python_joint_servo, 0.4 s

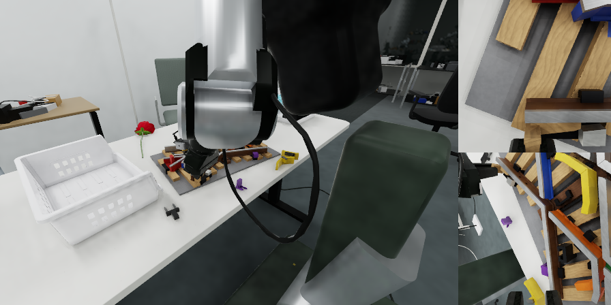R joints -67 -50 72 -68 -123 69 -122, 281 -112 164, -43 58 -69, 55 -44 -71, 19. L joints 2 21 -31 -114 -6 74 39, 182 174 56, 25 6 -97, 23 -97 0, 12. Camera -295 509 447, 62 -62 -48, -70 -71 0
right.servo_j([-1.171, -0.877, 1.261, -1.192, -2.149, 1.204, -2.122])
right.gripper.move(0.019)
left.servo_j([0.033, 0.370, -0.548, -1.997, -0.110, 1.286, 0.674])
left.gripper.move(0.012)

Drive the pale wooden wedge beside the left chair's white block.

left.servo_j([0.009, 0.377, -0.576, -1.991, -0.113, 1.299, 0.642])
left.gripper.move(0.000)
